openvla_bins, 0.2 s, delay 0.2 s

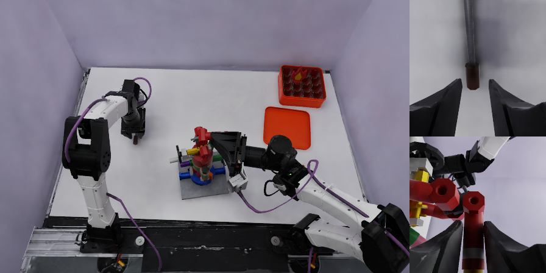R 27 10 793, -98 -14 10, -1 -52 -85, 24. L -269 -7 1082, -7 28 96, 100 -1 8, 32. Camera 965, 0 -51 -86

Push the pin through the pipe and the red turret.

128 128 128 128 128 128 0 128 129 129 127 128 129 92
